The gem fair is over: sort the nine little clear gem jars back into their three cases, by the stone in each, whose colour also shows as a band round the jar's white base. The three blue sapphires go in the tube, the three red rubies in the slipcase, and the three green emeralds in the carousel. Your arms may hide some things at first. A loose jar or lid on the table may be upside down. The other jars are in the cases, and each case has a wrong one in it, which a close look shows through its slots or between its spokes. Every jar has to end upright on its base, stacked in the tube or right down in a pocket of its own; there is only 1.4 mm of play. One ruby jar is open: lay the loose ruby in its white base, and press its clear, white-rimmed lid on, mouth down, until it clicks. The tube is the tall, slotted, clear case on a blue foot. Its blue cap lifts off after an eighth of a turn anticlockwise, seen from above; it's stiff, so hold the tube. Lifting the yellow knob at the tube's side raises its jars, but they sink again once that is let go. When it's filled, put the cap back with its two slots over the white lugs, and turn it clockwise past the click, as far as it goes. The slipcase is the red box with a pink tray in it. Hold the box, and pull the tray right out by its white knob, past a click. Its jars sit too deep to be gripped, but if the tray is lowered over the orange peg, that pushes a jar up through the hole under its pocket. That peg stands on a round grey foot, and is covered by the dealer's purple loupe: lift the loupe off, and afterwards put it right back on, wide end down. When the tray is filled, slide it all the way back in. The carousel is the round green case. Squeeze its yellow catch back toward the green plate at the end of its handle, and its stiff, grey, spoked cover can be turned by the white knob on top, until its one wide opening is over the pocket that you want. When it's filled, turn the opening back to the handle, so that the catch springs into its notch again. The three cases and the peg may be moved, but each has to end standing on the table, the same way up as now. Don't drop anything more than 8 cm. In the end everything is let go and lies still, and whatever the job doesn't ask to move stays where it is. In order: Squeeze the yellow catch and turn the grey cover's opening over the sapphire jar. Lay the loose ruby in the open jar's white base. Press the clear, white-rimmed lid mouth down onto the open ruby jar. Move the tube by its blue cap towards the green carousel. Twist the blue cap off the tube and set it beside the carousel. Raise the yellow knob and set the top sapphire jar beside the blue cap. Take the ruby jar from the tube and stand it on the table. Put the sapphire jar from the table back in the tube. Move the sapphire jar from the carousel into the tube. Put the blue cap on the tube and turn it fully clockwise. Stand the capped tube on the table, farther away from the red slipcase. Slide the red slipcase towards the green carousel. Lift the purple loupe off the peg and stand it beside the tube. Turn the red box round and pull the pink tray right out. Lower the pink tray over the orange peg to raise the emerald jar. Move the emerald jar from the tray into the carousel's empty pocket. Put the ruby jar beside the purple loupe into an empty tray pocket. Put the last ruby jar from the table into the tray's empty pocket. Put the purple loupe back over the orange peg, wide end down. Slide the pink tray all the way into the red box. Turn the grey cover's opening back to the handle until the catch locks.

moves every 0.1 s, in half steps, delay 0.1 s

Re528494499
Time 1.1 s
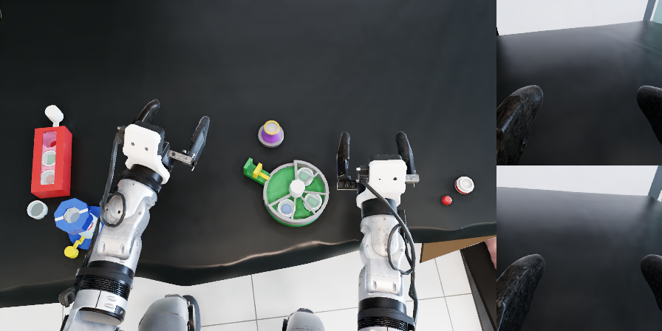C570 R551657319506506600599491495070e544639233 L479654332538515591592496462070e456637245

Re557484501
Re571474508
R488504499501500506500e565466521
R492506499499500506500e545470521
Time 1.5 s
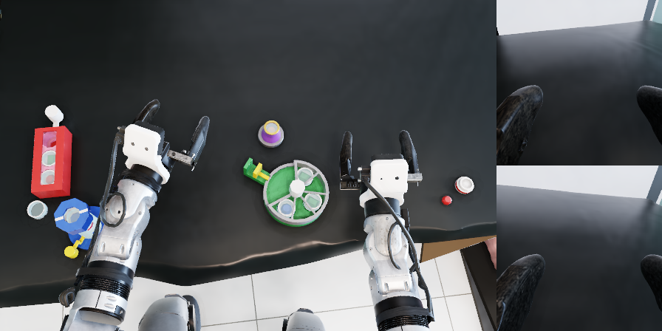C570 R551657320505505600599488496070e551637234 L479654332538515591592496462070e456637245

R494510497499502506500
R508502499
R527490503502508500500
R529490503502508498500
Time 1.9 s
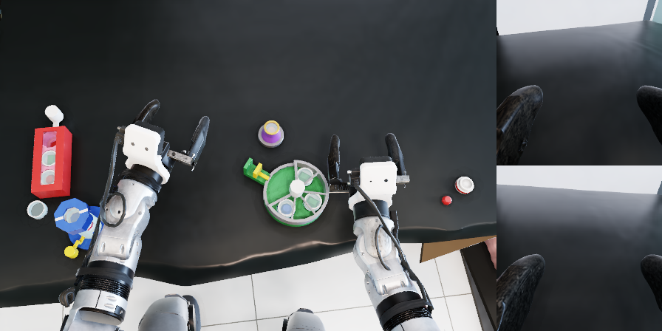C570 R549658319504507600600491497070e555635236 L479654332538515591592496462070e456637245

R514494502
R506494501
R504498502
hold
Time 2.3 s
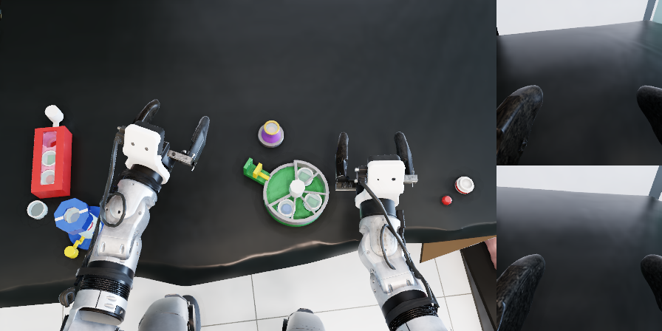C570 R551658319505507600599491495070e556634236 L479654332538515591592496462070e456637245

hold
hold
hold
R473498475480492500470 L527494477487504508465
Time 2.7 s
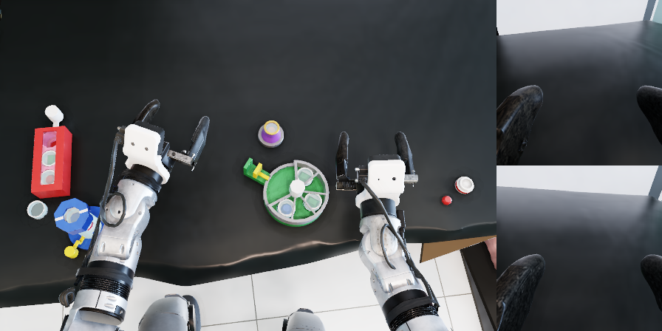C570 R551658319505506600599491495070e558633235 L479654332538515591592496462070e456637244

R444496450458486501470 L555486453473510513465
R411496432444478503483 L575484439468514518480
R395498428440476505500 L581488438466516520500
R401500425438476503500 L577510437464514520500
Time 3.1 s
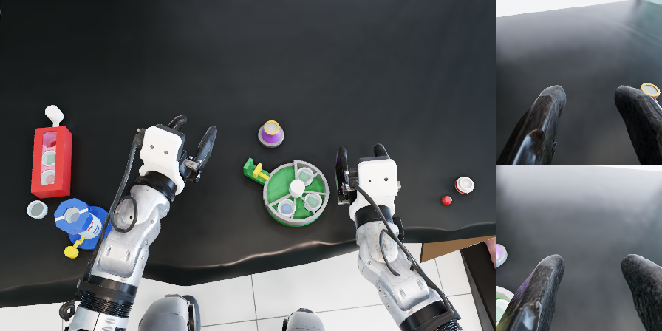C570 R541655310497533594599491506040e564629232 L490652323542534584590497456036e457638240

R406500422438476501500 L571526435464514520500
R410500420438476501500 L569540436466514520500
R416500417437476499500 L569544438468514522500
R447502442458484501500 L544530461480510514500
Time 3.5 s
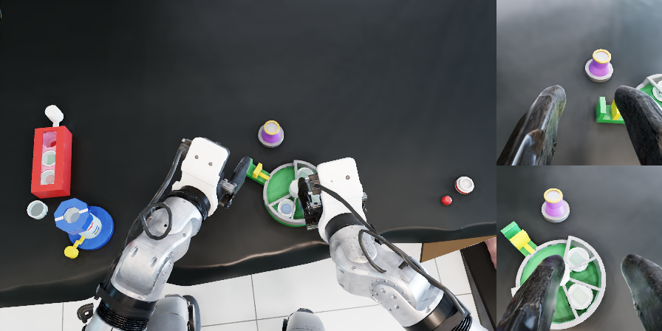C570 R526654299486564575598497521040e566626236 L502658312543555571586497450036e460639239

R476504467480490500500 L518514482491504507500
R499504488 L502502496
hold
hold
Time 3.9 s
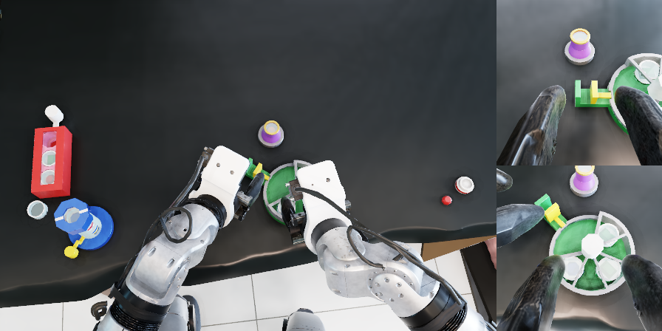C570 R523654295482570569597499526040e565626239 L504660309543560568586497448036e462639240

hold
hold
hold
hold
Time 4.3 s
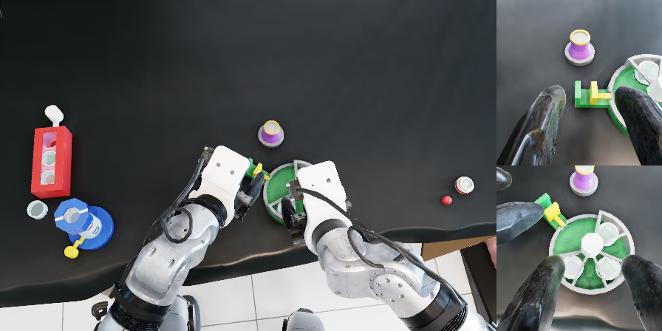C570 R523654295482570569597499526040e565626239 L504660309543560568586497448036e462639240

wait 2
L504500500500502500500e498500504
L510494501504504500500e491498509
L518488502506508499500e480494516
L526484501507510495500e471492526
L528486499507510493500e465488530
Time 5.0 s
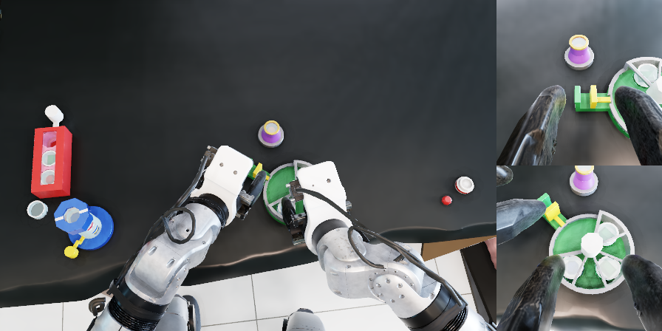C570 R523654295482570569597499526040e565626239 L506658310544557569584501445036e459638242

L522492495503508494500e461484531
L513498494499504494500e460480533
L502506496493498495500e462478533
L490512497490494497500e465476528
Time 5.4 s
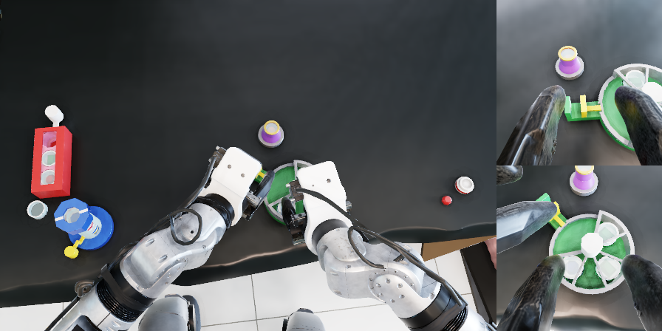C570 R523654295482570569597499526040e565626239 L508658309547555569582502442036e452635248

L482514498488490497500e469478526
L478514501490490499500e476480519
L482510504492490499500e483488512
L491502505496494498500e493494507
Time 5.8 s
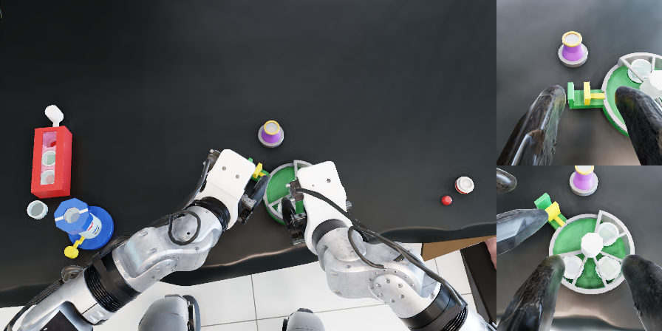C570 R523654295482570569597499526040e565626239 L506660308544560567584499446036e448632251

L493498509
L493496511
L493494511
L493494511
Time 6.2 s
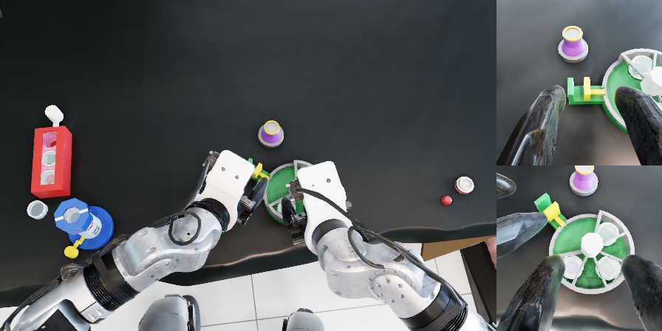C570 R523654295482570569597499526040e565626239 L506661308544560567584499446036e447631252

L493494509
L495496507
L496498504
hold
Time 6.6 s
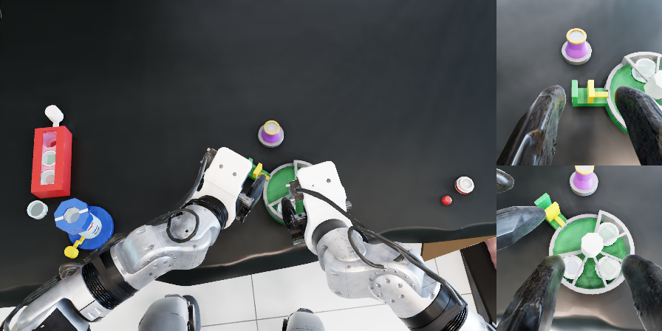C570 R523654295482570569597499526040e565626239 L505660309543560567585498447036e447631252

hold
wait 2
R498514514 L505514511
R495530529 L509530523500498500500
R501542540 L512542531500496500500
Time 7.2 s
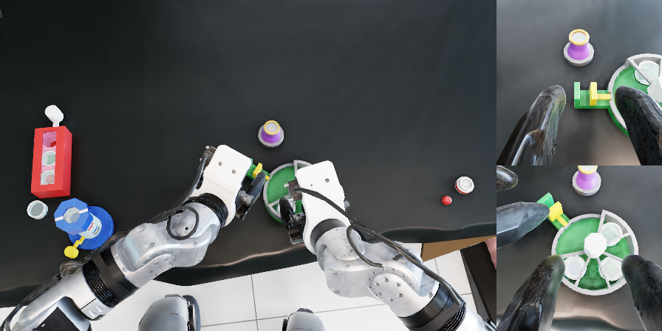C570 R522655295481571568596501526040e564626239 L505661310543560567585497448036e448631252

R503542542 L510546531
R505536530 L505538522
R506528519 L501532510
R503524512 L502524504
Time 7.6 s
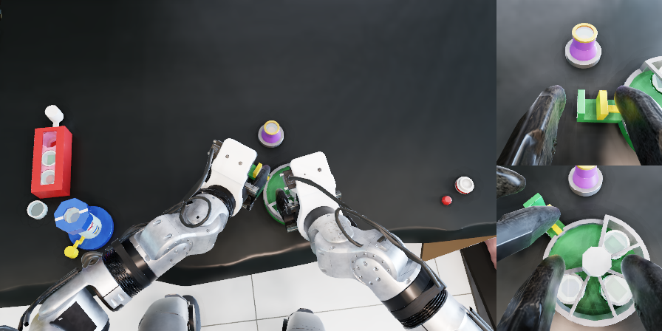C570 R522663301482571568597500526040e561628242 L506669315542560568586497450036e452632254

R501524510 L506522501
R503514508 L504514502
R505508505 L504506500
R502502502500502498460 L504500500502502502465
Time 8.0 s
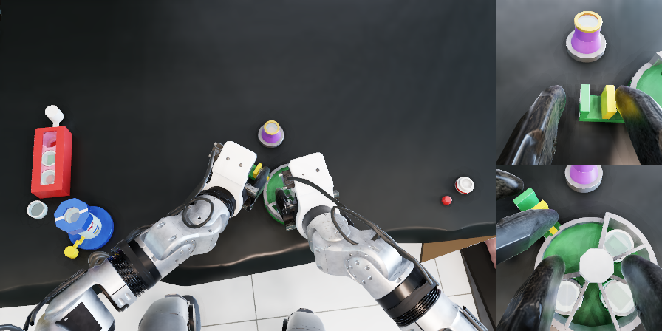C570 R521666302482571568597500526040e560629242 L507672316542560568587497450036e454632254

R502500502500502498460 L506500497502502502465
R502500502500500500476 L504500498502502502480
R502500502500500500479 L504500498502502502482
R502500502500500500479 L504500498502502502482
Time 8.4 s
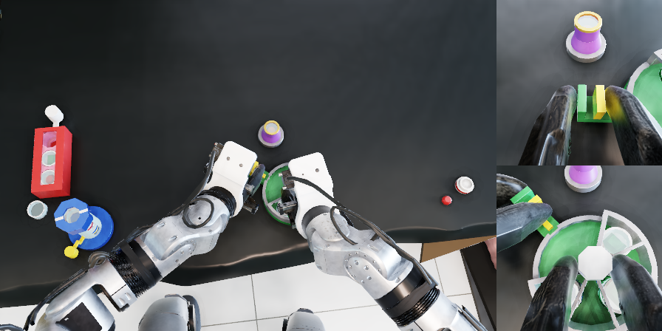C570 R521666302482571568597500525022e560629242 L507671316542560568586497450019e454632254

R502500502500500500479 L504500498500502500482
hold
hold
R500500502500488500490 L504500500500504500490
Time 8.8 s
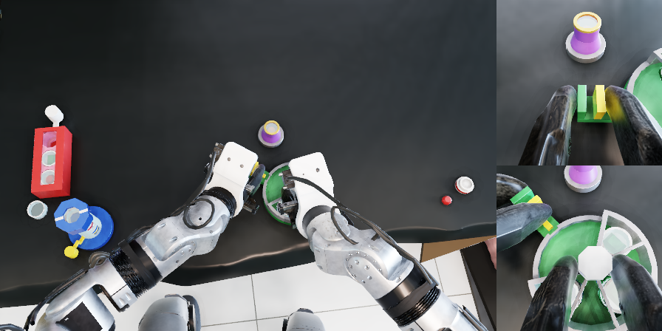C570 R521666302482571568597500526022e561628242 L507671316542560569586498450019e454632254

R500500500500474500490 L504500502500506500490
R498500498500462498490 L506502503500510500490
R496502498502454500490 L507502505500512500490
R494502499502448500490 L507500507500514500490
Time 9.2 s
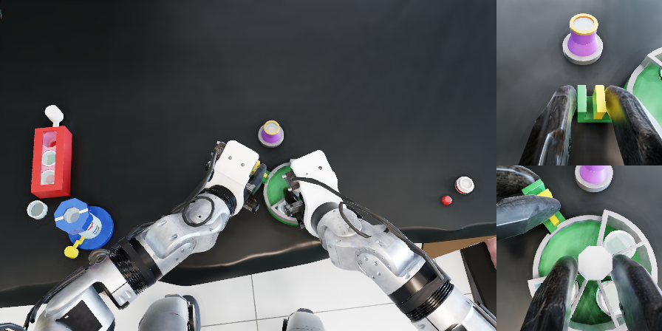C570 R522666302471571564591500541022e564625243 L508671316544560567584498447019e454632255

R494500499500444500490 L507500505500514500490
R494502497500440500490 L507502505498514500490
R493502495500438500490 L507500507500514500490
R493502495500436502490 L507502507500516500490
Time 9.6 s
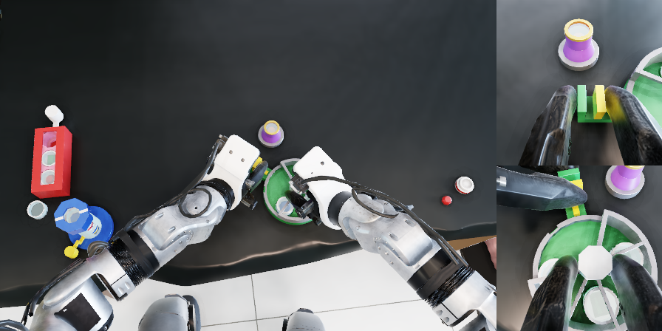C570 R522666302449571549569500572022e567618247 L509671318549560563579499439019e454630257

R493502493500434502490 L509502505498516498490
R495502493500436502490 L509502505498516498490
R495502493500438500490 L508502503498514498490
R495502493500442500490 L508502503500514498490
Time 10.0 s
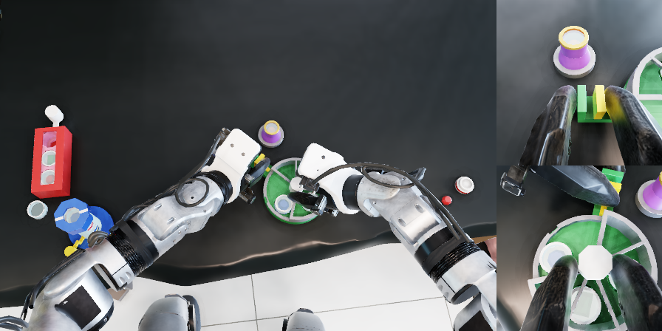C570 R523666302434571527538500593022e564616252 L510671319555560559574498433019e454629260

R497502490500444500490 L508502503500514500490
R499502490500452502490 L508500503500512500490
R499502490498456502490 L508502501498512500490
R499502492498472500490 L506502499498508500490
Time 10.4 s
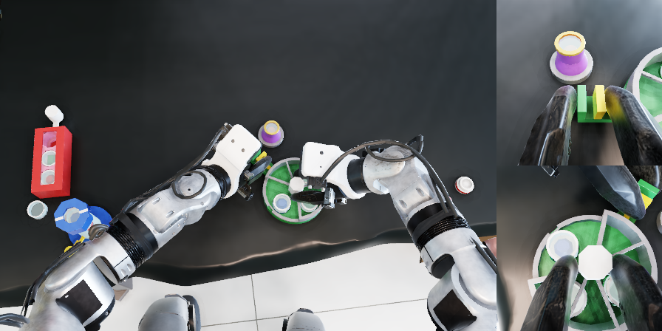C570 R523666302429570507509499600022e559616257 L511671320559560555569498428019e455627261

R503502494500486500490 L504502500
R499500492500494500519
R497500494498496500519
R496500496498498500515
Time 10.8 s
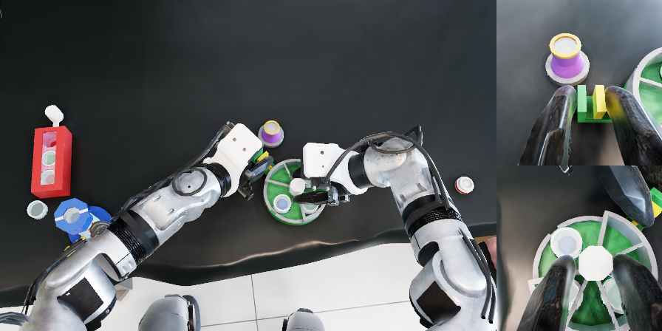C570 R522666301428570502503500600038e556616260 L512672319560559553567498426019e455627262

hold
hold
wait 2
R508472501 L489500493500482500490
R518444500 L480500486500466500490
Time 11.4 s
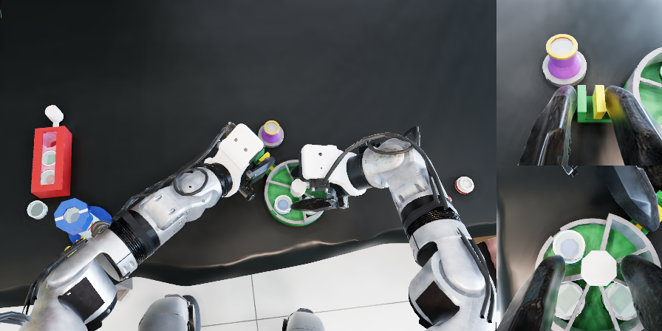C570 R524665301429571502503500600039e557615259 L512671319559560554568498427019e455628260

R508452499 L473498475500448500490
R490474499 L468498469500440500490
R488490501 L470498463500436500490
R494492503 L471498463500436500490
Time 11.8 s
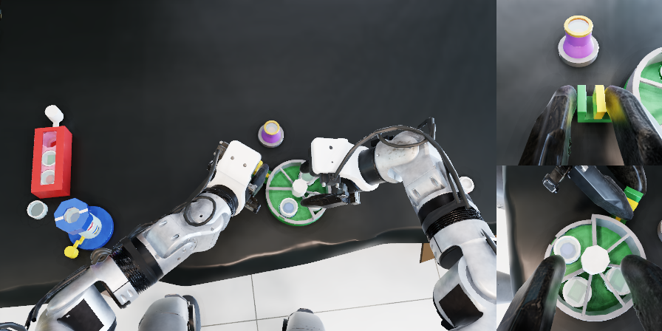C570 R525660300429571502503501600040e560613258 L507671314538559571589498454019e456633253

R494492503 L478498464500442500490
R494494503 L482498466500450500490
R498496502 L488500479500470502490
L493500489500486502490
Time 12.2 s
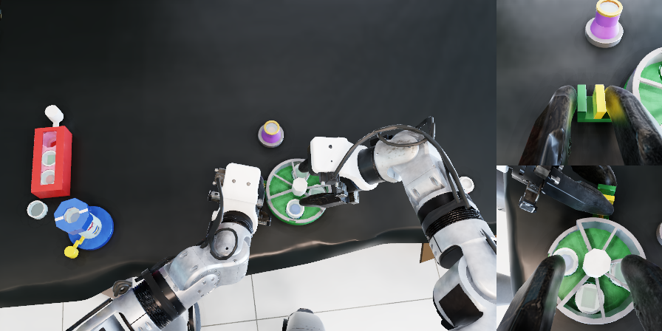C570 R525659301429570502503501600040e560613258 L505671310517560578598497481019e460637246

L495500495
L497500494
L499500494
L499500494
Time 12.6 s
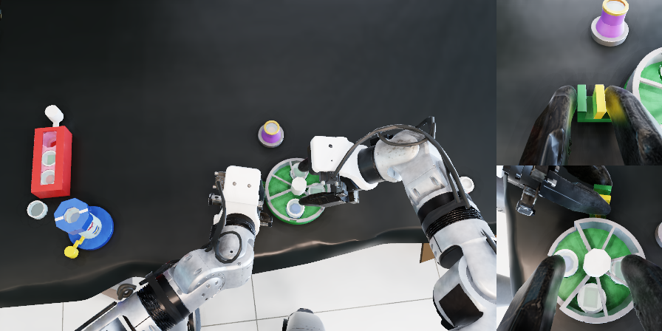C570 R525659301428570502503500600040e560613258 L504671309514560579599498484019e461637245

L500500496
hold
hold
hold
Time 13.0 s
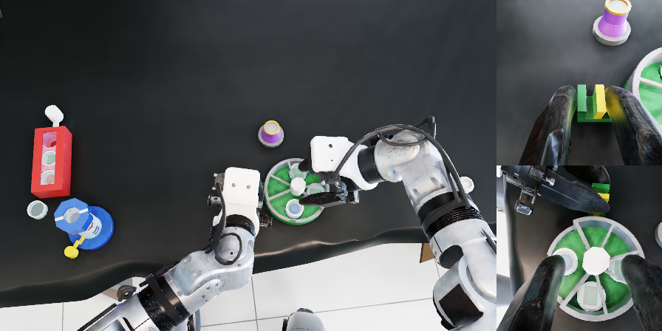C570 R525659301428570502503500600040e560613258 L504671309513560579599498485019e461637245

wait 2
L502500500500500500517
L502500500500500500517
L500500500500500500513
hold
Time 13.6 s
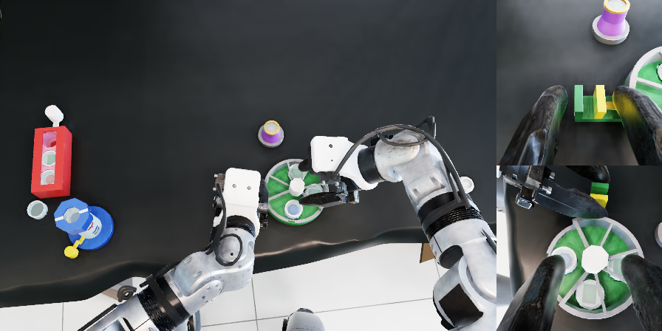C570 R525659301428570502503500600040e560613258 L504671309513560579599498485035e461637245

hold
hold
hold
R530504498502526500490 L499476494
R558508497504552502490 L498450486
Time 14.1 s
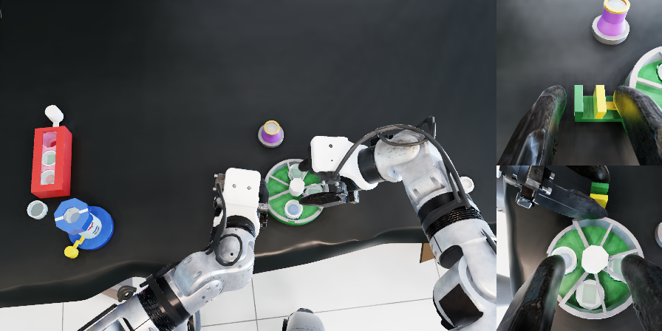C570 R527659301429570505507500600036e563612255 L504670308513560579599499485035e459637245

R574510495504568504495 L454432505506500497510
R562506499505568505500 L411430531511502495510
R566506500507568505500 L382432544515500494505
R572506500507570505500 L386432542517502490500
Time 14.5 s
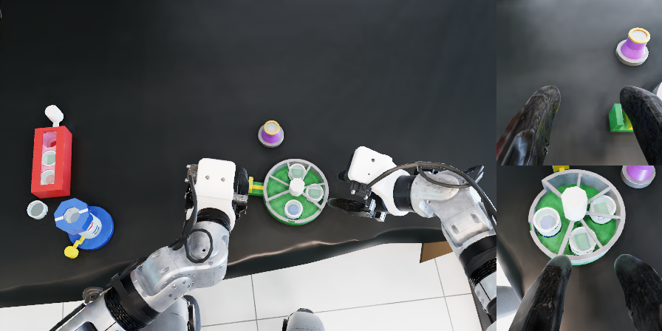C570 R541662299438569536549498587031e572611244 L489659312512554583599501485044e449634243

R574504499507572505500 L376450525509500491500
R579504501506572503500 L366464512501500492500
R581504501506572503500 L361474498495500493500
R582506498506572503500 L356478493495498495500
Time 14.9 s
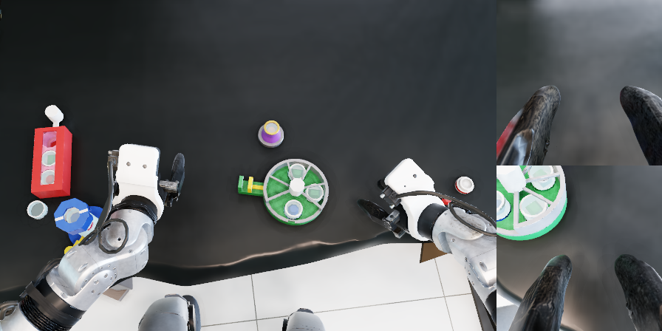C570 R554664298459567562582497558031e576610234 L465655313513555583599501484044e433626238

R584506496504572504500 L354480491495498495500
R586506496504572504500 L348480496497496494500
R590506495506574501500 L344480496498496496500
R592508493506574501500 L344480496498496498500
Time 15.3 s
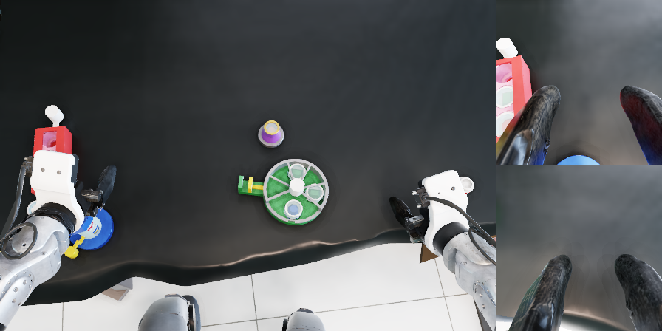C570 R569666297489565575599498516031e577611228 L440656309515560578598498483044e423615230

R590510491504574502500 L365500480494496499500
R593510489504574502500 L385522465488494501500
R565508488502548500500 L425560442480496504500
R535506490500522498500 L451584427475496509500
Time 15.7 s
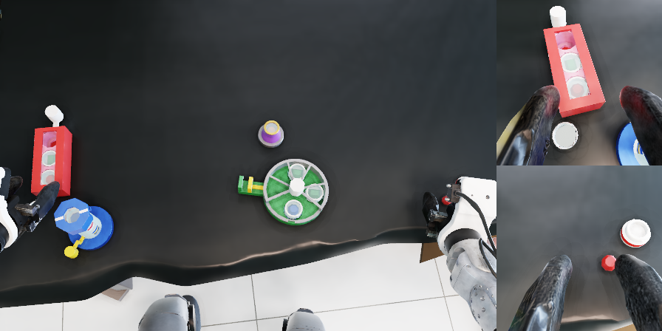C570 R581668297519563576597500476031e576614227 L422662302515567573599496484044e421610227

R513504492498506496500 L474560447483498506500
R507504491 L481524476493498505500
R505504493 L482498498
R503504494 L482494502
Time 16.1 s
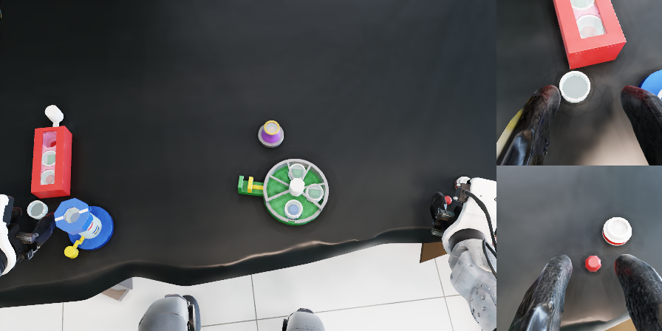C570 R583668297521563575596500473031e576614226 L421670295514573567599496484044e422612225

R503504494 L482492502
R503502494 L484492504
R502500498 L486492504
L490494503
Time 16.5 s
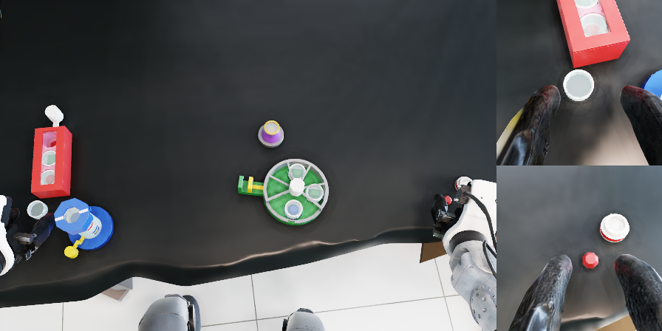C570 R583668297522563574596499473031e576614226 L420670295513573567599497485044e421611225

L494496501
hold
hold
hold
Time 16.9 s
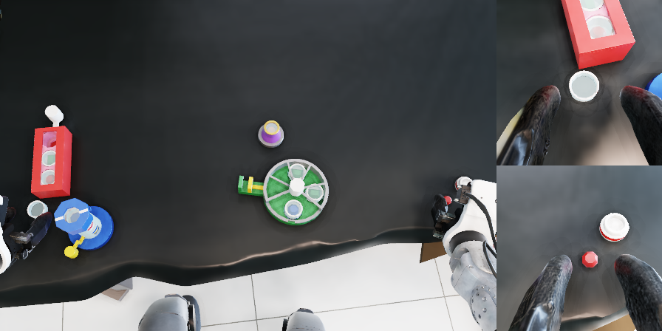C570 R583668296522563574596499473031e575615227 L419670295512573567599497485044e422612226

hold
R503510510 L498512514
R505520522502500500500 L497524529
R508532517 L499530522
R509540505 L500534502
R506526501 L502528496
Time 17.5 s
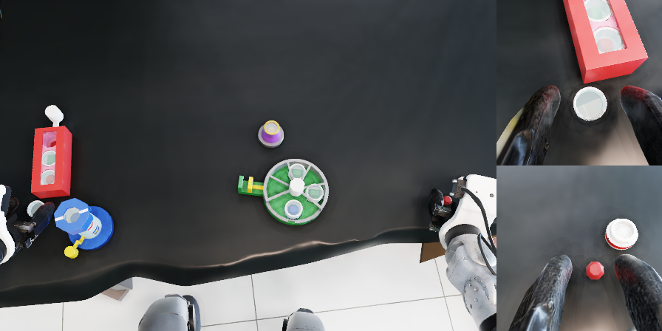C570 R584673299522563575596499472031e574618229 L418673299512572568599497486044e423615229

R504512500 L504524500
L504516502
L506510499
R498504500500498502478 L506504499498502500460
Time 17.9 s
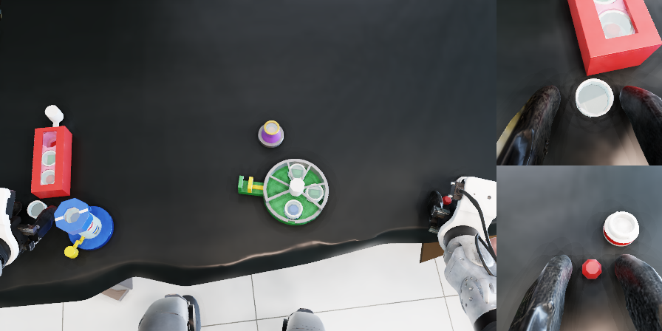C570 R584674300522563575596499472031e573619230 L418676299511573568599497486044e424617230

R498504500500498502478 L506504501498502500460
R500502500500500500490 L506504501498502500472
L506504501498502500474
L506504499498502500474
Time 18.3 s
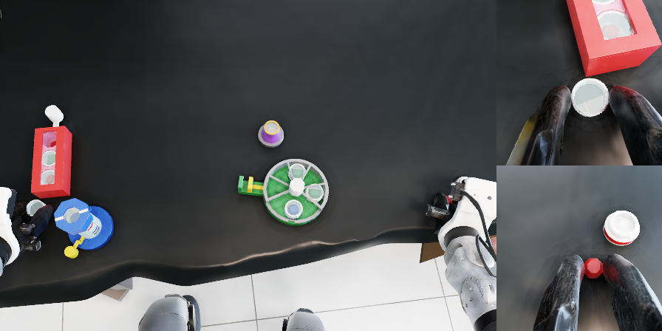C570 R584674299522563575596499473013e573619230 L418676299512573568599497486028e424617230

L504504498498502500474
R498486500500500500505 L504482498
R498472500 L502460498
R502448500 L502442502
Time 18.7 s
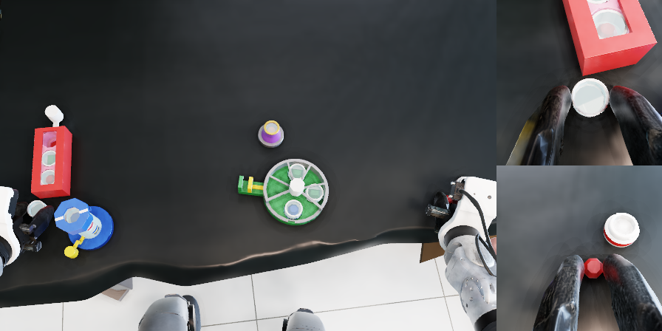C570 R584672300522562575596498474013e574617229 L419674298512575565599498484028e423614229

R510432499500504504500 L501432510505498495490
R524464497500510504500 L509400509507498495490
R534504498501516506500 L513366509509500493490
R530518498500514504500 L540358513515506490490
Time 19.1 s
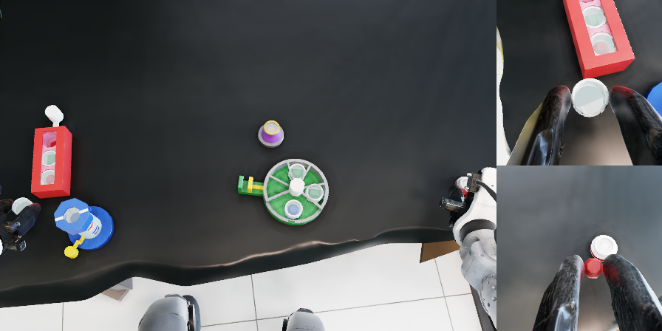C570 R587666300524563574595499470013e576613228 L418660296512575565599498484028e420605225

R524506499500508500500 L561368519520510486490
R510496503 L599404519535522476490
R504496502 L622434514549532468490
L644460507556538465490
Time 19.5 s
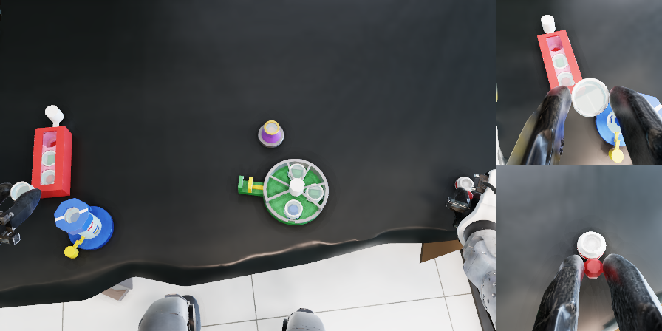C570 R590667299526563573594499467013e575615229 L430645297525565572596491475028e419599221

L651476500555540467490
L659486495553542468490
L658490490551542468490
L659494485551542470490
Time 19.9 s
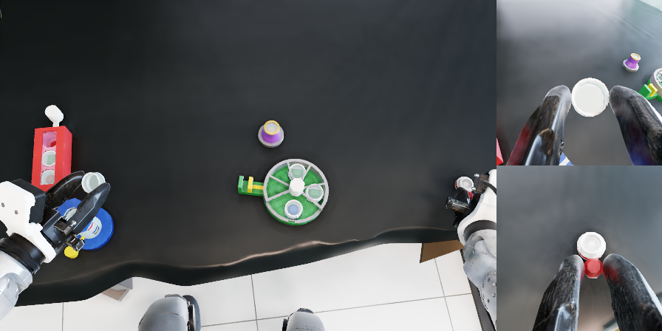C570 R590667299527563573594499467013e575615229 L461640299556526579583482447028e426616219

L657496482549542470490
L657498480549544470490
L656498478549544470490
L656502476549542470490
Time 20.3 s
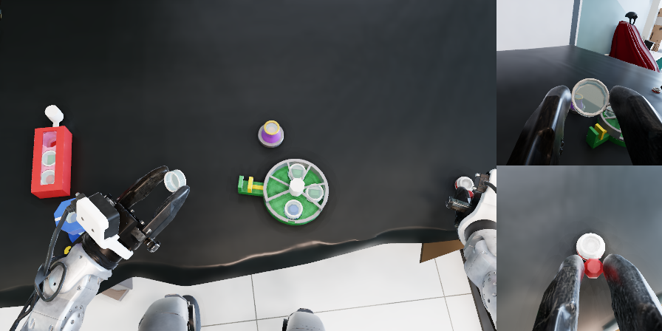C570 R590667300527563573594499467013e575614229 L488638298575489565564487424028e440632226

L656502474549542470490
L600504476532530482490
L544508479513514494490
L508504485504506500490
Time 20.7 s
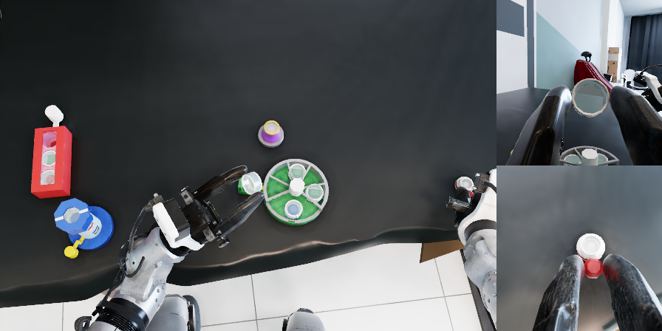C570 R590667300527563573594499467013e575614229 L506638295582469547549497413028e455638236

L509494491
L509494493
L509490495
L508492497
